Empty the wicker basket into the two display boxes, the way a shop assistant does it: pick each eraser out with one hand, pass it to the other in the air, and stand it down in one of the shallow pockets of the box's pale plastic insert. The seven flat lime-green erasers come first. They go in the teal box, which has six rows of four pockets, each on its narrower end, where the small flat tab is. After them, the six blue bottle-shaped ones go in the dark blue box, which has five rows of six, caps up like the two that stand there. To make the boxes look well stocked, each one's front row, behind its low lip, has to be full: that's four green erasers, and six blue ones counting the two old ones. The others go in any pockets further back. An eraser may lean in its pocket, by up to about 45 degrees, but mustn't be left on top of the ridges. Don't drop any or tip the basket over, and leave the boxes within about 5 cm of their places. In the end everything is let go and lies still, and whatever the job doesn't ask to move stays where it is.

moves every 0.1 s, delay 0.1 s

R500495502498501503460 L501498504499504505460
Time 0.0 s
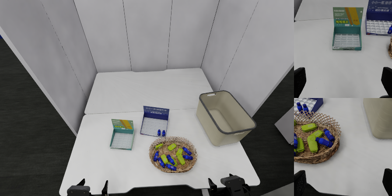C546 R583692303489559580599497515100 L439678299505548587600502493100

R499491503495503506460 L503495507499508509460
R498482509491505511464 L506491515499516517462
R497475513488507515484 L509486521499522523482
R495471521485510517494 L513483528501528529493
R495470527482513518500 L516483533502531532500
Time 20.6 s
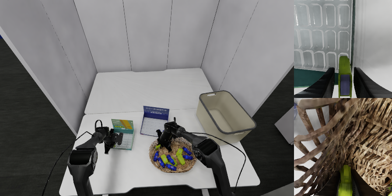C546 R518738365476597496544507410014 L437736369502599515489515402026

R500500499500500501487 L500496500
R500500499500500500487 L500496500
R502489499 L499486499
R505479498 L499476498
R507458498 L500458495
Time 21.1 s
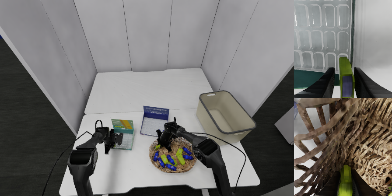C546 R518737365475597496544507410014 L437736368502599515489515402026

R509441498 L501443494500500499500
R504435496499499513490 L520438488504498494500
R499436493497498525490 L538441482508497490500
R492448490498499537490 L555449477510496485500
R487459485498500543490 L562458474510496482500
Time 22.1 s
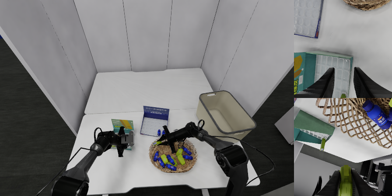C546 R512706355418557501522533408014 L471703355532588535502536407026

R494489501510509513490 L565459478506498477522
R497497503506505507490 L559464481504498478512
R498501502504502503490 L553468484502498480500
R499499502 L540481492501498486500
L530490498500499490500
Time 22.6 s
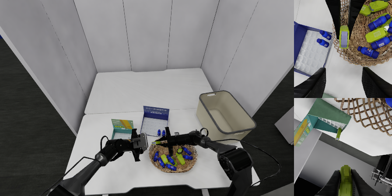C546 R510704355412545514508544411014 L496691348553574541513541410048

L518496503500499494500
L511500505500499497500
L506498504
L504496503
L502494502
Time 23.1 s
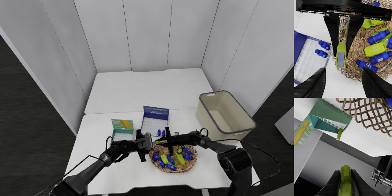C546 R510704355412545515507545411014 L502692348557571541517539409048

L502494502
L501494501
L501494501
L501494501
L501494501
L501494501
L501494501
L501494501
L501494501
L501494501
L508499505503504500500
L514504510504508500500
L517509512504508501500
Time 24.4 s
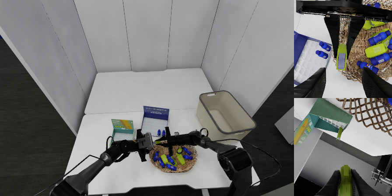C546 R510704355412544515507545411014 L503692348558571541515540410048

L517512512503505500500
L513510510
L511508508
L507504506
L505502504
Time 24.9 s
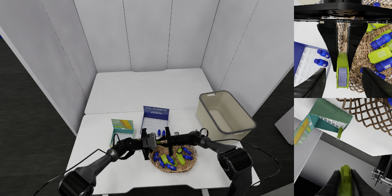C546 R510704355412544515507545411014 L508697352560570539509542410048

L503500503
L502499502
L502498502
L501498502
L501498501
L501499501
L501499501
L501499501
L501499501
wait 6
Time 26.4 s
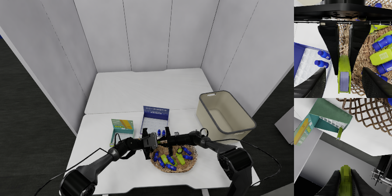C546 R510704355412544515507545411014 L509698353560570540510543410048

hold
L500500500500500501460
L500500500500500501460
L500500500499500500466
L499501500499500500486
L499501500499500500487
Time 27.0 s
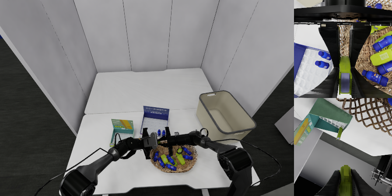C546 R510704355412544515507545411014 L509697353560570540510543410014

L499501500499500500487
R500500500500500501517
R500500500500500500517
R500500500500500500514
hold
hold
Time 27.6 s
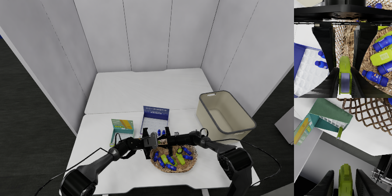C546 R510704355411544515507545411029 L510698353560570540509543410014

hold
hold
R510496498 L494493496
R520491497 L488486492
R533492489505495492500 L470485494500500504490
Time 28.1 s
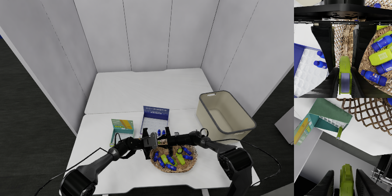C546 R511704355411544515507545411029 L509697352560570539509542410014

R541494484511490484500 L455489496499500509490
R540503478517483475500 L440503503497500516490
R537511476521479469500 L433514509496500520490
R534514477523477466500 L430519514494500523490
R534514481526477466500 L429521517493500523490
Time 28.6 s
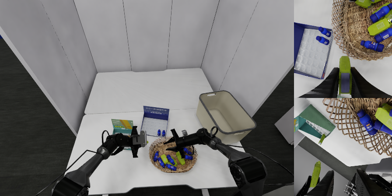C546 R525704347423563508536554424029 L489696353548580536503540408014

R532513484527476466500 L429524518491500524490
R532512486527475467500 L429526518489500525490
R532513485526474467500 L429527517488501525490
R532513485525473468500 L429527517487501525490
R531512486525471469514 L439530515488501521490
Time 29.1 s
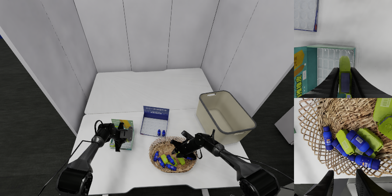C546 R538709338454588510581546465029 L461705362521595525492527404014

R530511488525470471514 L450532512489501518490
R529510489525469472508 L469531507493501512490
R528509490525467474500 L484529504496501507490
R524510493523469478500 L494521502499501503490
R519510496521472481500 L497516502
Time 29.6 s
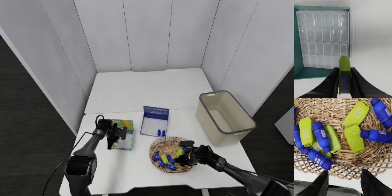C546 R550715331484596524598512516043 L447716366504599513489513402014

R510514504516480488500 L498510501
R503516509511487494500 L498507500
R498513512507493499500 L497505499
R496511510504496501500 L497505499
R496506508503498501500 L498504499
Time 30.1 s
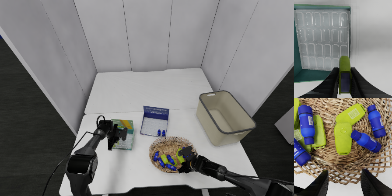C546 R554721330491593535592494539043 L446719366503599513489513402014

R497502506 L498504500
R498500505 L498504499
R498499504 L498504499
R497500504 L498504499
R497499504 L498504500
R497499504 L498504500
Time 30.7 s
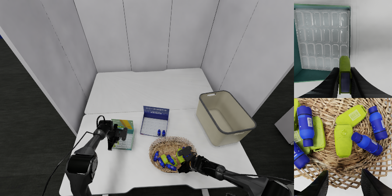C546 R554722331491593536592494539043 L446719366503599513489513402014

R497499504 L498503500
R497499504 L498503499
R497499504 L498503499
R498499503 L498502499
R499500502
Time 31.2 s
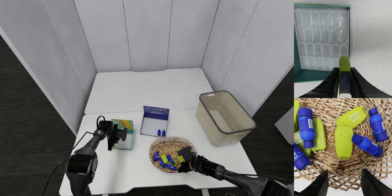C546 R554722332490593537592494540043 L446719366503599513489513402014

hold
hold
hold
hold
hold
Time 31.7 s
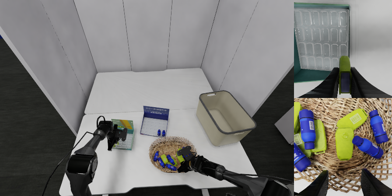C546 R553722332490592537591494540043 L446719366503599513488513402014

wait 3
R499507504 L501506505
R498515508 L502512509501499500490
R497524512499499501500 L502522509
R496529514 L502527507
R496525511 L502527504
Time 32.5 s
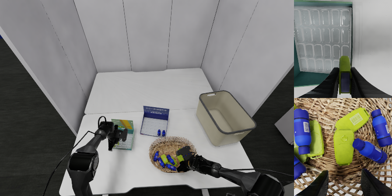C546 R553728335490593536591494540043 L446724368502599513488514402014

R497518508 L502524502
R498510505 L502518501
R499506503 L501514500
R499504502 L501511500
R499504502 L501508500
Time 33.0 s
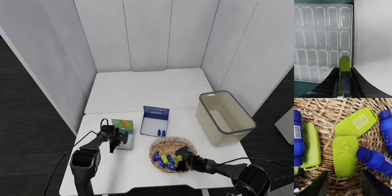C546 R552734337489593536591495541043 L446732368502599514488514402014

R499505502 L502506500
R499506503 L502505499
R499506503 L502503499
R500506503 L501502499
R500504502 L501502499
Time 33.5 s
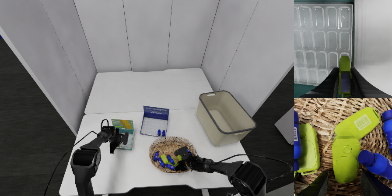C546 R552737338489593536591495541043 L446734368502599514488514402014

R500503501 L502502499
L502502499
L502502499
L501502499
L501502499
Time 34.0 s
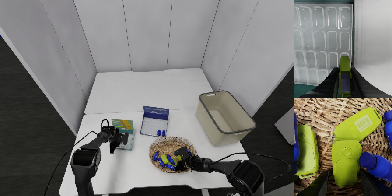C546 R552738339489592536591495541043 L446734368502599514488514402014

L502502499
L502502499
L502502499
L501502499
L501502499
L501502499
L501502499
L501502499
L501502499
R500500500500500500460 L501502499500499500514
R500500500500500500460 L501502499500499500513
R500500500500500500470 L501501499500499500510
R500500500500500500472
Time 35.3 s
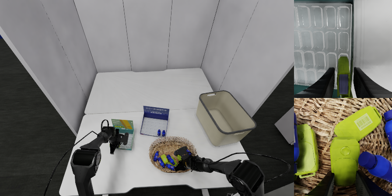C546 R552738339489592536591495541028 L446735368502599514489514402026

R500500500500500500473 L501498501
R500500500500500500473 L501498501
R500492500 L501487500
R500484499501500499490 L501477498
R499466498 L502458495500499499500
R497451499 L504441494500497498500
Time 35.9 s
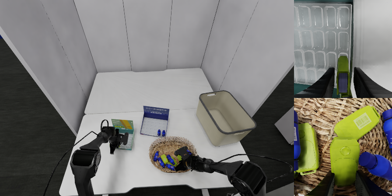C546 R553735338490593536591494541028 L446733367502599514489514402026

R483442503501492503490 L515440491498486489500
R471440505500484505490 L527447487496475481500
R454451510502472507490 L536459483493467475500
R445461513504465507490 L539466483490464472500
R439469515508460507490 L539468484488464472500
